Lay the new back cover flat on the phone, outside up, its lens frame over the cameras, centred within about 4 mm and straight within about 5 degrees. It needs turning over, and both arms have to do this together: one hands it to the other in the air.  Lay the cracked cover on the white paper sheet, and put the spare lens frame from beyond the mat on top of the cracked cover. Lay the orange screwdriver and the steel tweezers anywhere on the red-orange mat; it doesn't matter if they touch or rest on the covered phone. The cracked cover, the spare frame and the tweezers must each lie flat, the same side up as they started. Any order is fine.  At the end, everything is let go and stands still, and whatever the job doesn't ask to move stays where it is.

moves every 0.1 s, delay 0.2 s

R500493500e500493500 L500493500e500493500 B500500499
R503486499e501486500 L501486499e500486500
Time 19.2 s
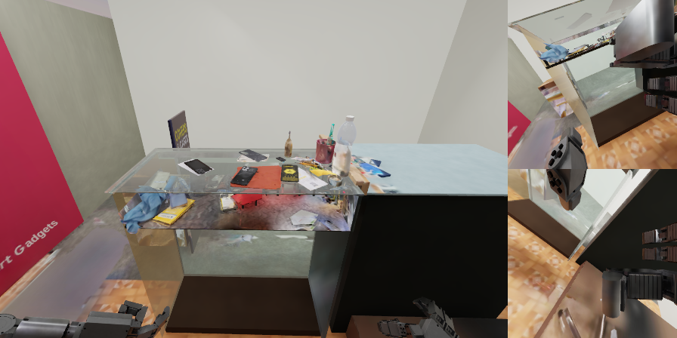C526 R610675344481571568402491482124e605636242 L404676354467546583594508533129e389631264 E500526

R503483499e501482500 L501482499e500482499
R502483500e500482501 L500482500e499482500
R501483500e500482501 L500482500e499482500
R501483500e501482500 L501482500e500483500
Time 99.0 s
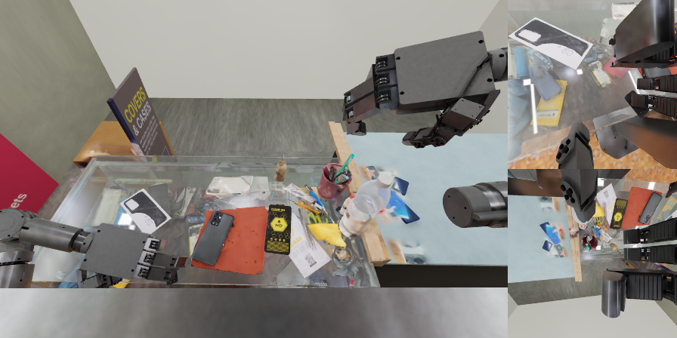C550 R563568332516597520578500438062e620584302 L430650293479597513595518526096e378627242 E500550

L501500500500511501500e486490517
L501500501500508500500e484490512
L500500500500504500500
L500498500
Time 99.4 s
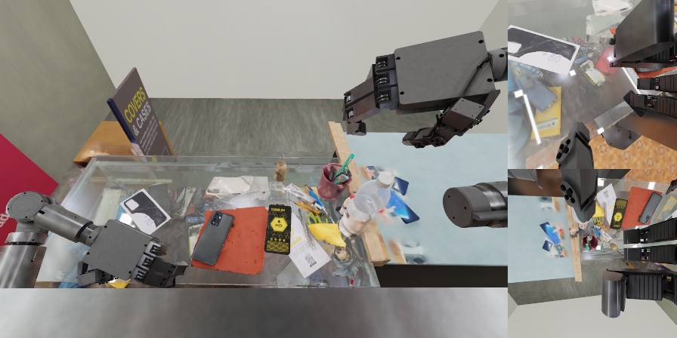C550 R563568332516597520578500438062e620584302 L430650293481597516598518510096e376624250 E500550

L500496500
L501494499502501500500e490495499
L503492498504501499500e488495496
L507493495509500497492
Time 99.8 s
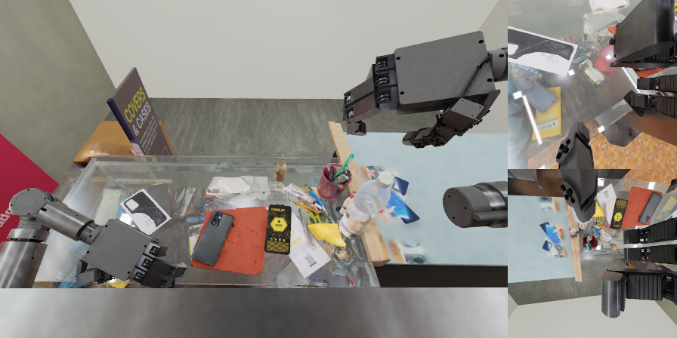C550 R563568332516597520578500438062e620584302 L430650293481597516598519506097e373623251 E500550

L511495493513500495492
L514499489516500494494
L516501488519500493490
L516502486519501493493
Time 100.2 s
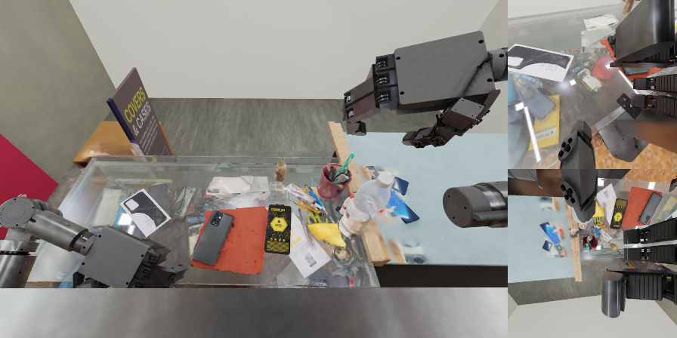C550 R563568332516597520578500438062e620584302 L434647291485593533599513508082e371623244 E500550

L516502486519501493490
L514502487516500494496
L513502489514499495493
L509502493510500496500
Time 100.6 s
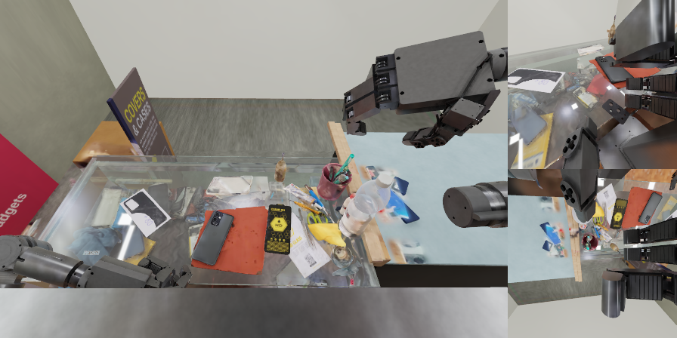C550 R563568332516597520578500438062e620584302 L441648286496580560600499508062e373625225 E500550

L505502495505500498500
L502500498
hold
hold
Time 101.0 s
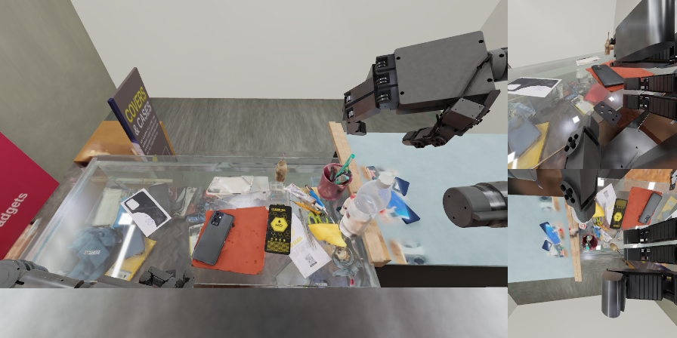C550 R563568332516597520578500438062e620584302 L444648283499571570600494507058e376624215 E500550

hold
L501501500
L501503500
L502507501500500499494
L502510501500500499495
L502510501
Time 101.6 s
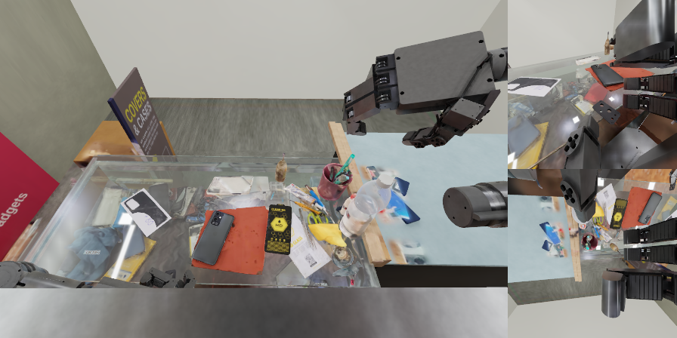C550 R563568332516597520578500438062e620584302 L444650283499571571600493507056e377624214 E500550

L503510501
L502507501
L501504500
L501503500500501500489
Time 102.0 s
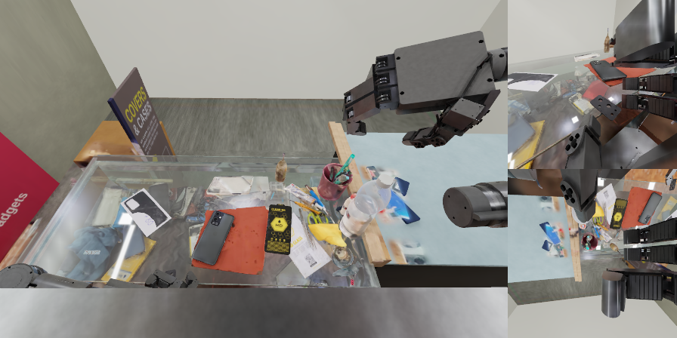C550 R563568332516597520578500438062e620584302 L445654283500571570599493507052e378624213 E500550

L501503501500502500489
L502502502500502501496
L502503501500502501494
L502503501500503501496
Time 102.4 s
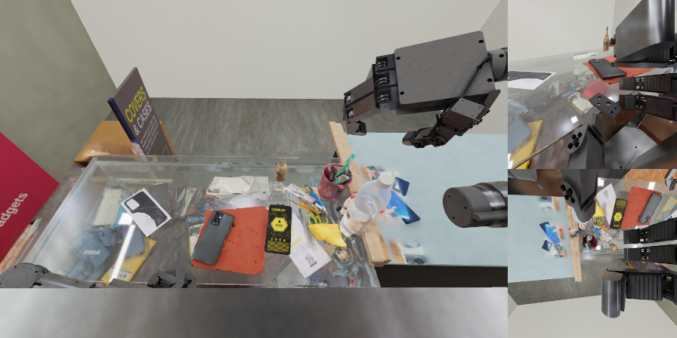C550 R563568332516597520578500438062e620584302 L446656284501571570600493506036e379624214 E500550

L502503501500503502494
L501501501
hold
L500500500500500500487
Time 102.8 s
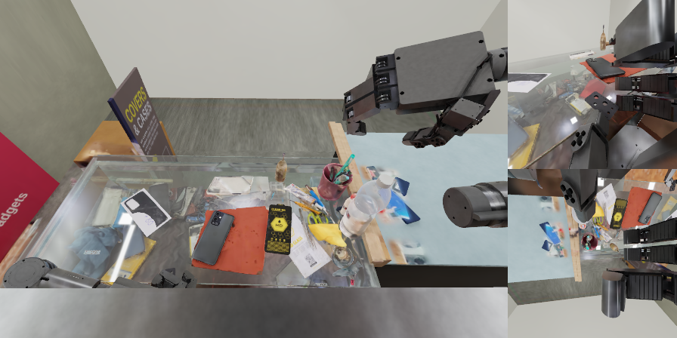C550 R563568332516597520578500438062e620584302 L447657284502571570600495502026e379625217 E500550

L500500500500500500487
hold
L500499500500500500506
L500499501500500500505
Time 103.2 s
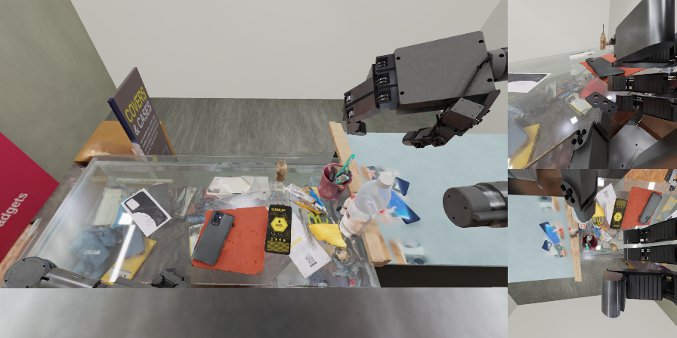C550 R563568332516597520578500438062e620584302 L447657284502571570600495502015e379625217 E500550

L500500500500500500506
L500500500500500500506
hold
L500499500500500500505
L500500500500500500505
hold
L500498500500500500505
L500497500500500500505
L500494501500500500505
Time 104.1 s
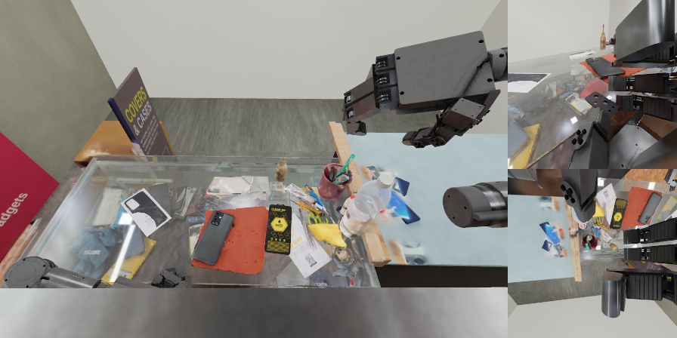C550 R563568332516597520578500438062e620584302 L447657284502571570600495502016e379625217 E500550

L500492503500500500505
L501489507500500500505
L501487511500500500505
L500487514
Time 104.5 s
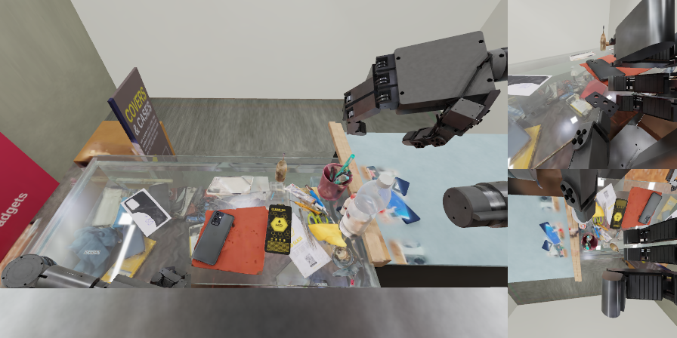C550 R563568332516597520578500438062e620584302 L447654285502572570600495502016e378625219 E500550

L500488514
L500491510
L500494507
L501497503
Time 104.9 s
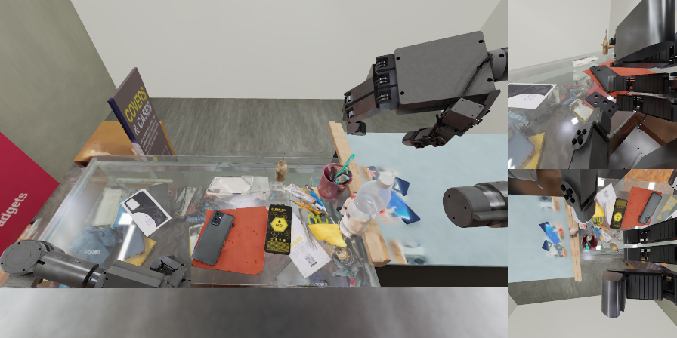C550 R563568332516597520578500438062e620584302 L447649291502571570600495502016e378626225 E500550

hold
hold
hold
L497500504
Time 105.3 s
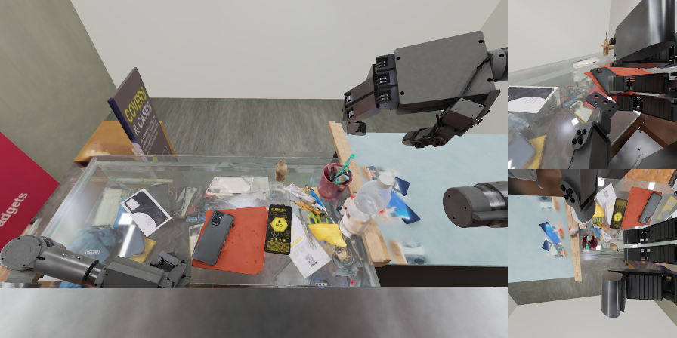C550 R563568332516597520578500438062e620584302 L447648292502571570600495502016e378627227 E500550

L495499508499499499500
L490499515498496498500
L486499520497495498500
L483498526495495498500
L481498530495494497500
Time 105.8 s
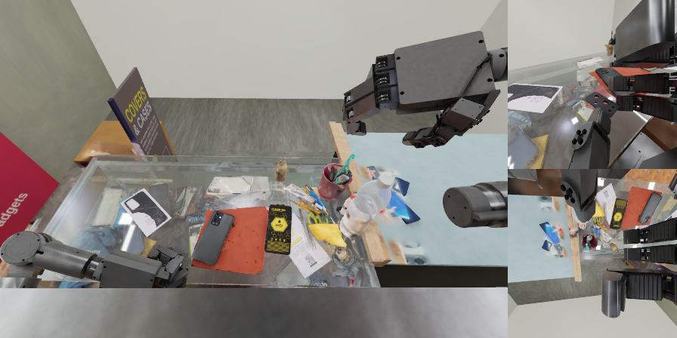C550 R563568332516597520578500438062e620584302 L444648296501573568600493506016e378627230 E500550

L480498531496494497500
L480498531495494497500
L480497531495493497500
L480497531495493497500
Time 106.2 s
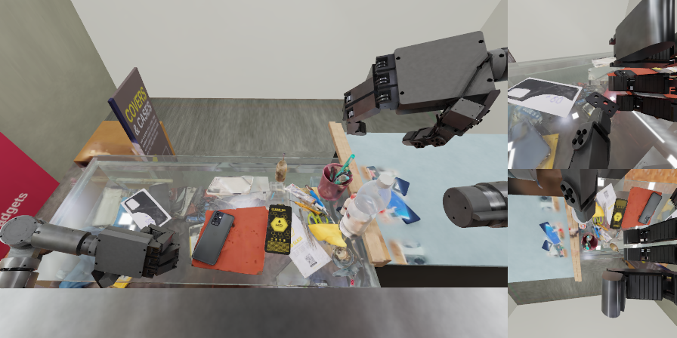C550 R563566333516597521578500438062e620582303 L435646309498578562598490516016e376624239 E500550

L480498531495494497500
L480498531496494497500
L480498530496494497500
L481498530495494497500
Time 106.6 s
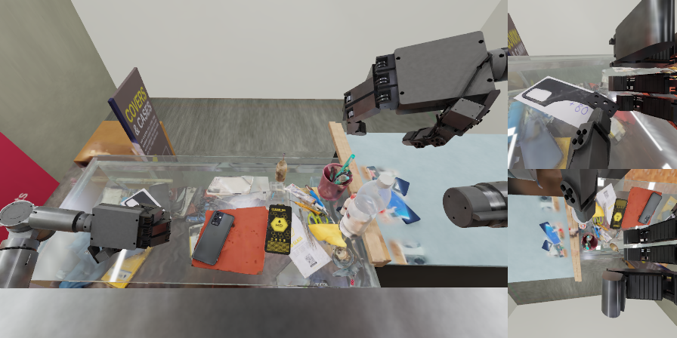C550 R563566333516597521578500438062e620582303 L426645323495583556595487527016e374622249 E500550

L484501526496495498500
L487504520497496499500
L492508512498497499500
L496510507
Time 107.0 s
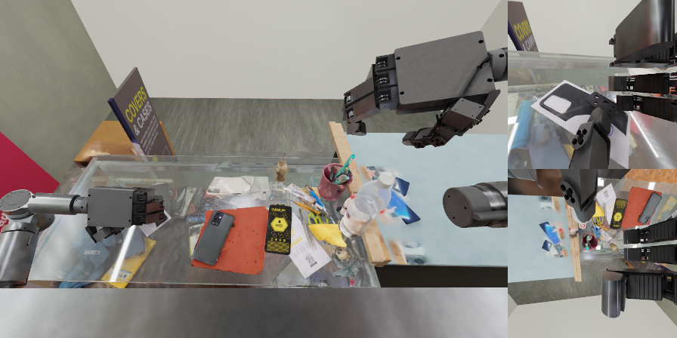C550 R563566333516597521578500438062e620582303 L419646334495587549592485536016e373619258 E500550

L498510503
L500508501
L500505500
L500502500
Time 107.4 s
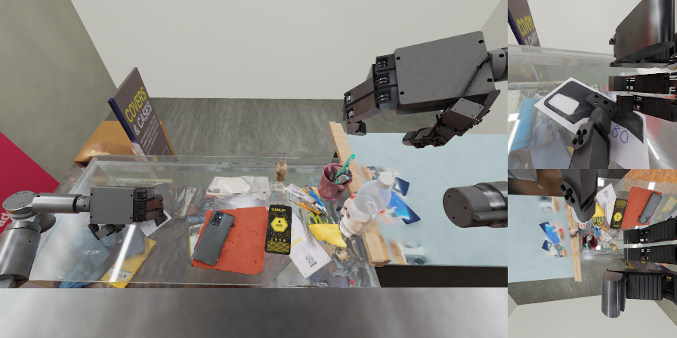C550 R563566333516597521578500438062e620582303 L416650337494587548591486538015e373618260 E500550

hold
hold
hold
hold
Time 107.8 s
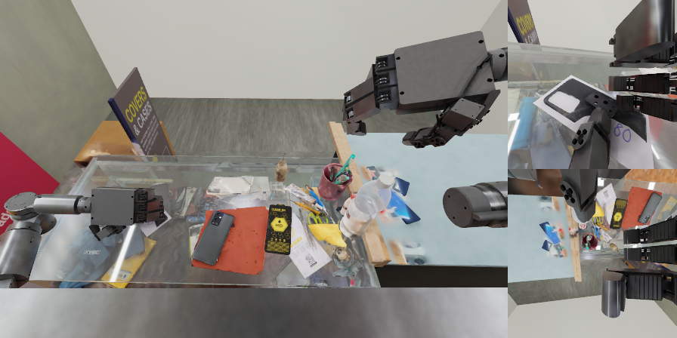C550 R563566333516597521578500438062e620582303 L416651337494587548591486538015e373618260 E500550

hold
hold
hold
hold
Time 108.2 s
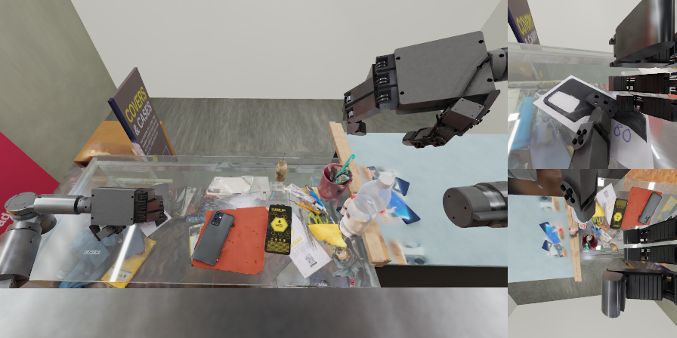C550 R563566333516597521578500438062e620582303 L416651337494587548591486538015e373618260 E500550

hold
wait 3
L500500500499500500506
L500499500499500500506
L500498500500500500509
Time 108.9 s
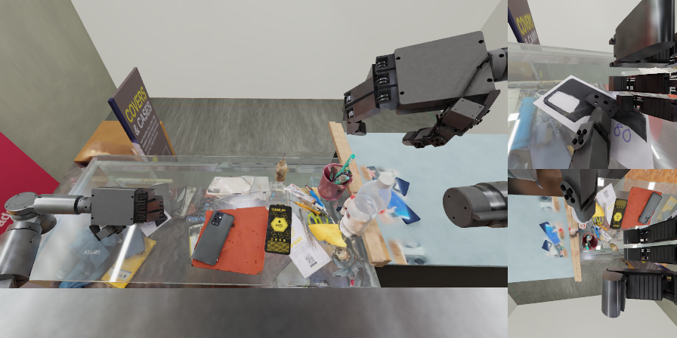C550 R563566333516597521578500438062e620582303 L416651337494587548591486538016e373618260 E500550

L500499500500500500509
L500499500500500500510
L500498500500500500509
L500495500500500500510
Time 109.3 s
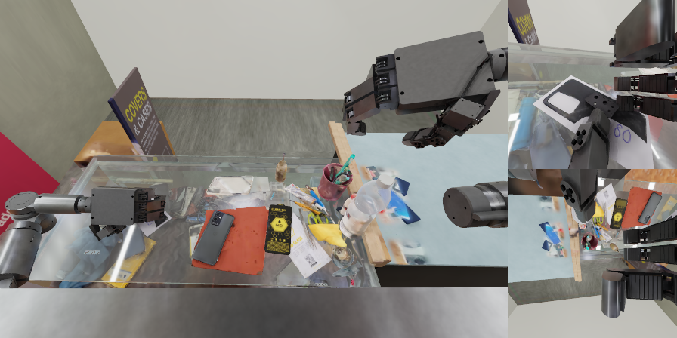C550 R563566333516597521578500438062e620582303 L416651337494587548592486538024e373618261 E500550

L500492500500500500507
L500485500500500500506
L500478500500500500505
L509476500501499501506
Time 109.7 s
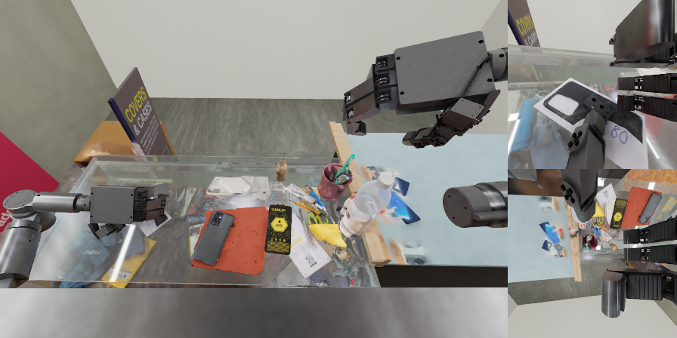C550 R563566333516597521578500438062e620582303 L417648337494588548592486538035e373618261 E500550

L517475499501498502505
L530480499501498503509
L541486498501497504508
L549490497500496505513
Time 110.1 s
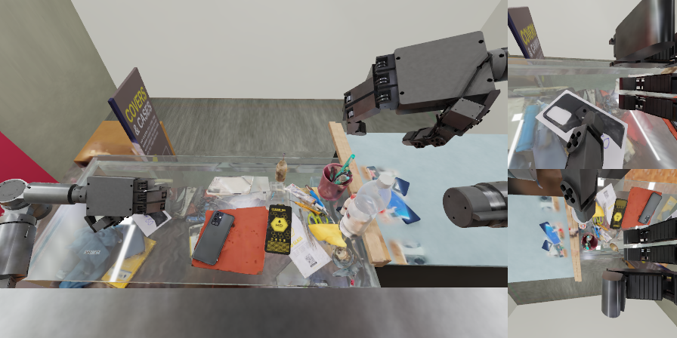C550 R563566333516597521578500438062e620582303 L422638337491587548591488539042e374619260 E500550

L554492497500496505511
L556492497501496505513
L556493498501495506510
L555492498501495506514
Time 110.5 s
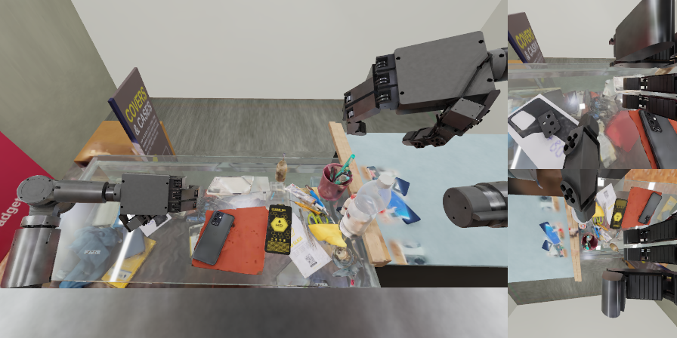C550 R563566333516597521578500438062e620582303 L444635336481587546589495545059e385622259 E500550

L555492498501496506511e545500504
L556492497501496506513e548497503
L556491497501496505510
L554493498501496505513
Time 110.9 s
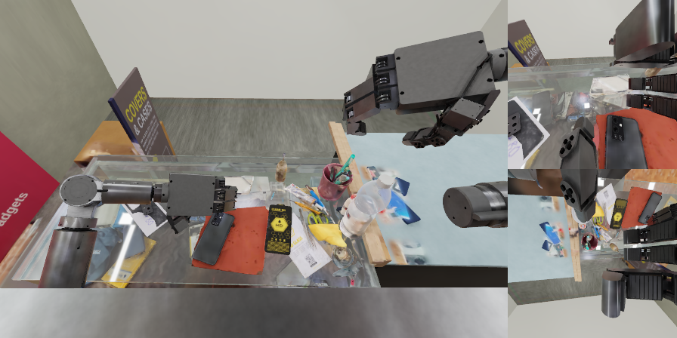C550 R563566333516597521578500438062e620582303 L468633334470584545586504551077e402623260 E500550

L552496498501496505510
L541502498501497504509
L531506498500497503506
L517508499
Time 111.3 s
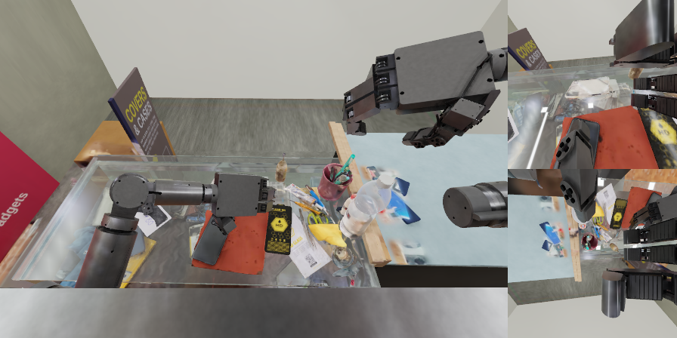C550 R563566333516597521578500438062e620582303 L491631333461581543583510556092e419620261 E500550

L506509501
L503504501
hold
hold
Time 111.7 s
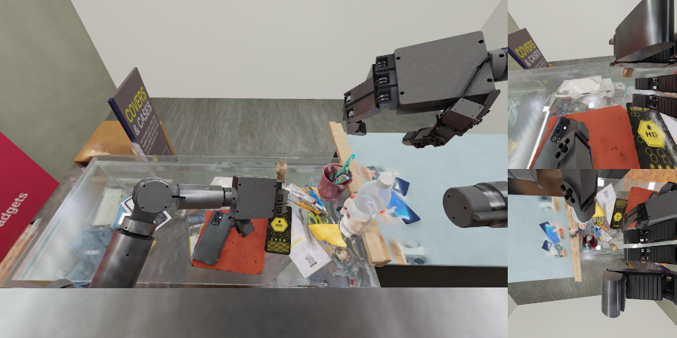C550 R563568332516597520578500438062e620584302 L498636333459581542581511557095e425620260 E500550

hold
B500495499
B499490499
B499486499
B498483498
B498482498
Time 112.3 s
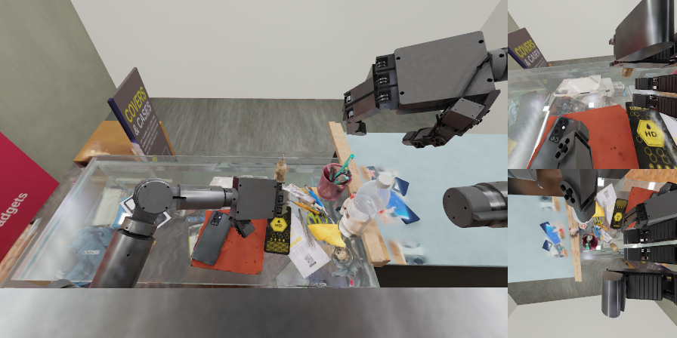C550 R564568332516597520578500438062e620584302 L499637333459581542581512557096e425620260 E500550

B497482498
B496482498
B496482499
B496482499
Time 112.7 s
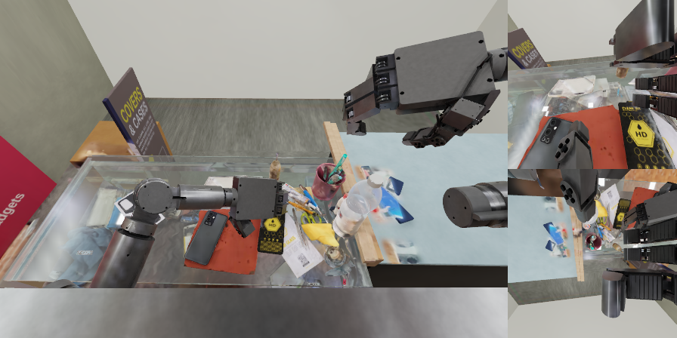C550 R563567329516597520578500437062e620584299 L499636330459581543581512557096e424620257 E500550

B496482498
B496482498
B496482498
B497482498
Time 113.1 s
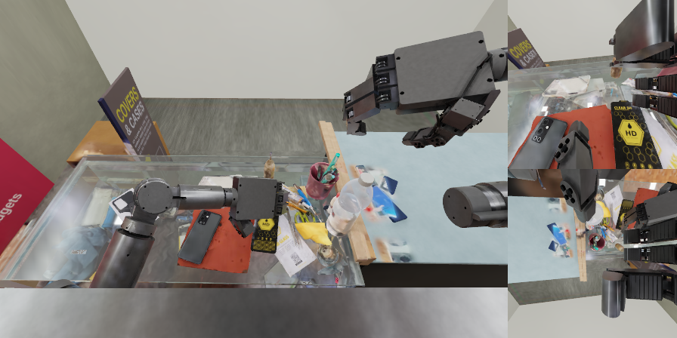C550 R563569331516597521578500438062e620586301 L498638332459581542581512557096e425622258 E500550

B497482499
B497482499
B497486499
B497491499
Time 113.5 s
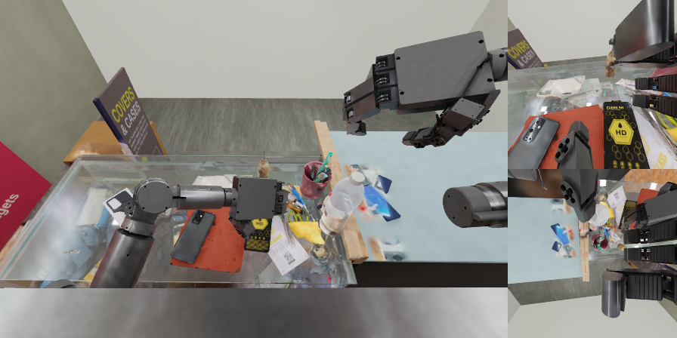C549 R563564331516597520578500437062e620580300 L499632332459581543582512557096e424616260 E500550

B498495499
hold
hold
hold
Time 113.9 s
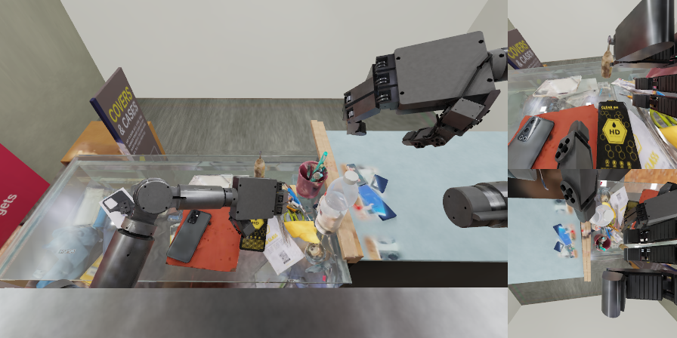C550 R565567331516597520578500437062e621584300 L500636332459581543582512556096e425620259 E500550

hold
L501503500500503499507
L502506500500505498507
L503512501499508497512
L504516501498510497510
L504516501498508497510
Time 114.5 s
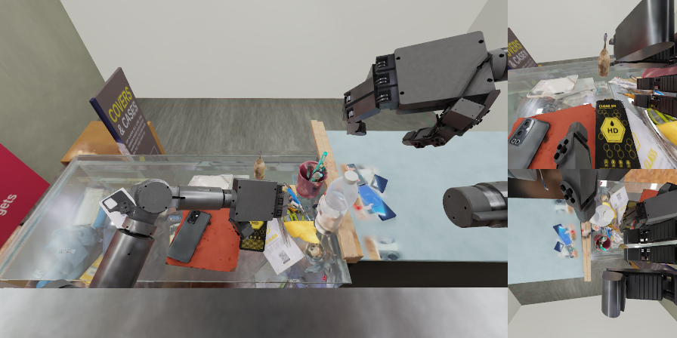C549 R564565334517597520577500437062e621582303 L500636335464581545585510551104e423618263 E500550

L503515500499507497507
L501510500499503498500
L500505500
hold
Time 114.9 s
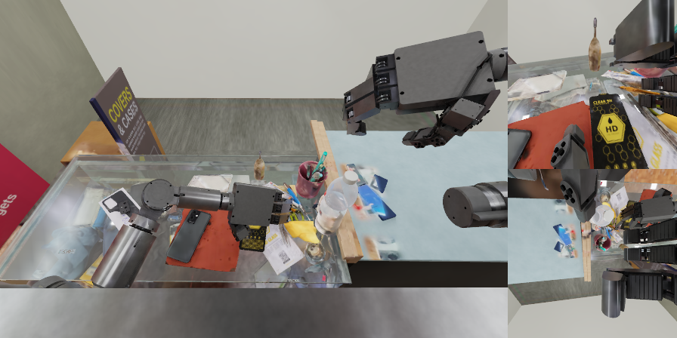C549 R564565334517597520577500437062e621582303 L502643335472584548591507541115e421618265 E500550

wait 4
L501500500
L501502500
L500503500
L501503500
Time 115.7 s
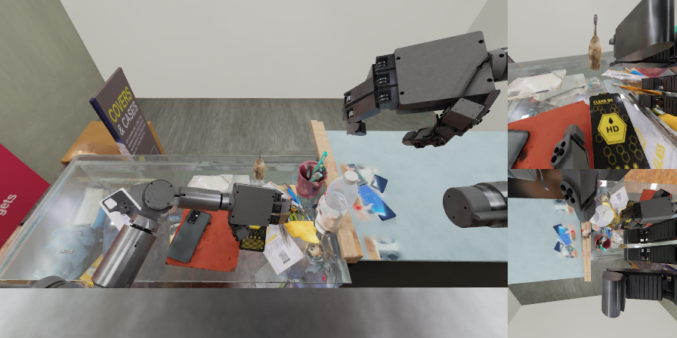C549 R564565334517597520577500437062e621582303 L502644335473584548591507541115e421618265 E500550

L501504500
L501503500
hold
L500501498
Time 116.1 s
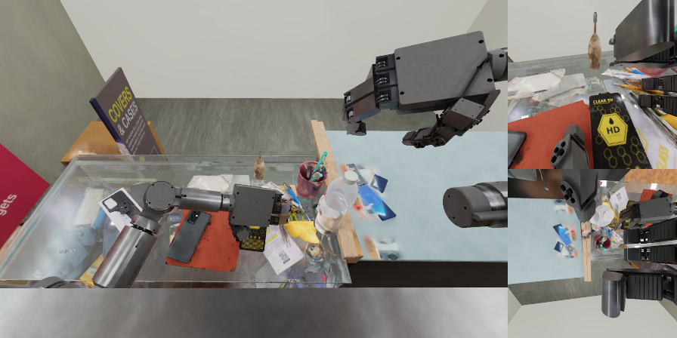C549 R564565334517597520577500437062e621582303 L502645336473583548591506541115e421618265 E500550

L500500496
L500500493
L501500490
L501500488
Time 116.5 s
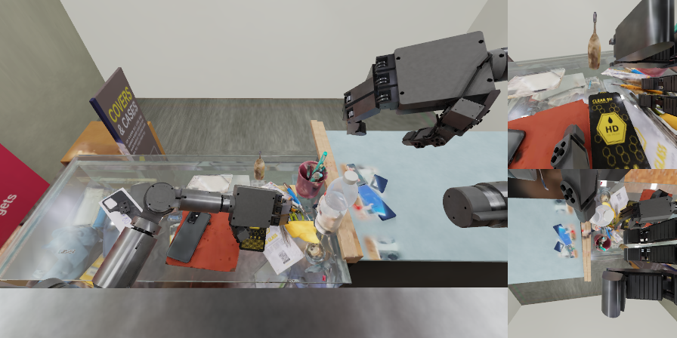C549 R564565334517597520577500437062e621582303 L502645335473583548591506541115e421619264 E500550

L501501486
L501501486
L500500486
L500500485
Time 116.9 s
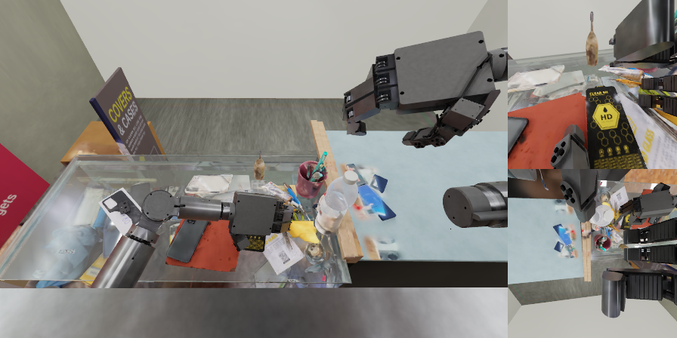C549 R564565334517597520577500437062e621582303 L503645329473583548591506541115e420620260 E500550

L501501485
L501501488
L500500489
L500500492
